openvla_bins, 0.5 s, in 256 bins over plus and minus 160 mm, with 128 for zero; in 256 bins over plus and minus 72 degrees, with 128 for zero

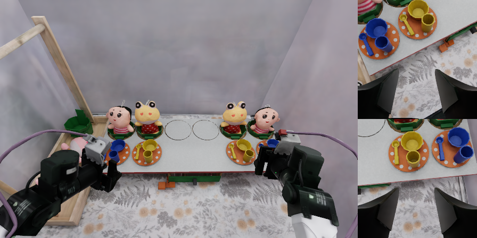R 312 157 636, 5 -25 97, 100 7 -4, 59. L -229 172 599, 37 -19 91, 90 33 -30, 64. Camera 810, 3 -70 -71

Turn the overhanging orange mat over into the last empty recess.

done
